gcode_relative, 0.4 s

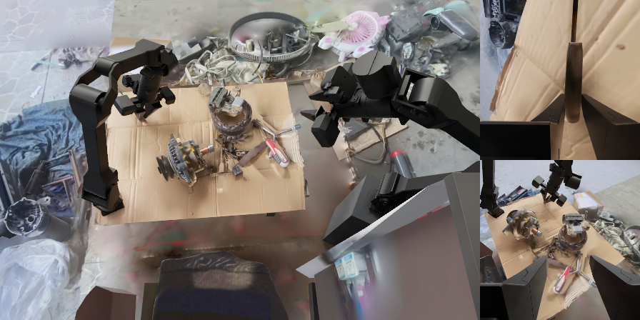R 132 -136 334, 36 69 -62, 89 -46 0, 43. L 278 335 33, -27 38 -88, 55 -69 -47, 13. Camera -282 12 990, 39 1 -92, 1 -100 -1

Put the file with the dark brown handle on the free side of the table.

T1 G91 G1 X0.0 Y0.0 Z0.0 A0.0 B0.0 C0.0 S42.6
T2 G91 G1 X0.3 Y-0.1 Z-11.3 A0.0 B0.1 C0.2 S0.0
